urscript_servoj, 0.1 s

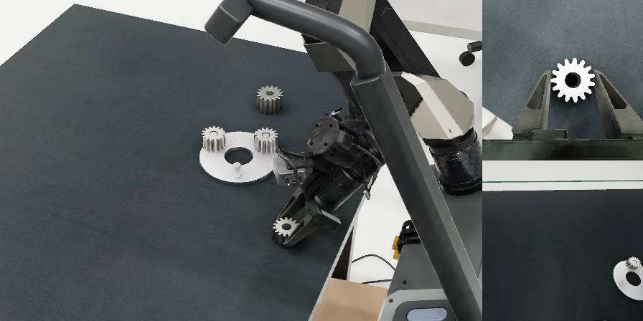R joints 70 106 -6 -67 -42 8, 176 240 21, 55 36 -76, 53 -85 -1, 41. Camera -55 1006 841, 28 -71 -65, -93 -37 0
servoj([1.2300, 1.8487, -0.0963, -1.1680, -0.7412, 0.1425])
rq_move(144)

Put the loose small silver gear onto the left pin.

servoj([1.2495, 1.7834, -0.1302, -1.0958, -0.7499, 0.1557])
rq_move(255)
